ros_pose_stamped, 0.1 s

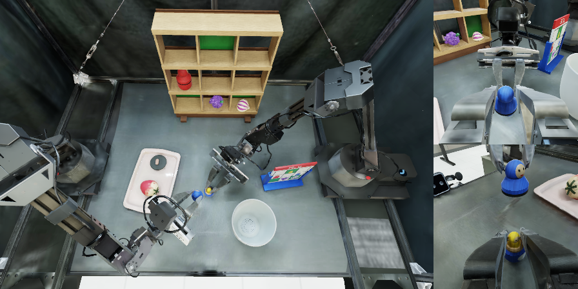R -74 6 45, -72 64 -26, 67 75 0, 13. L -114 47 113, 72 -64 -25, -66 -75 0, 21. Camera -259 -7 723, 46 -1 -89, 1 -100 2
right_pose: {position: {x: -0.0743, y: 0.0056, z: 0.0449}, orientation: {x: -0.283, y: -0.742, z: -0.216, w: 0.568}}
right_gripper: {position: 0.0128}
left_pose: {position: {x: -0.1135, y: 0.0465, z: 0.1130}, orientation: {x: 0.739, y: -0.281, z: 0.573, w: 0.217}}
left_gripper: {position: 0.0214}

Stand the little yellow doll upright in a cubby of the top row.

right_gripper: {position: 0.0069}
left_pose: {position: {x: -0.1138, y: 0.0463, z: 0.1128}, orientation: {x: 0.739, y: -0.281, z: 0.573, w: 0.217}}
left_gripper: {position: 0.0000}
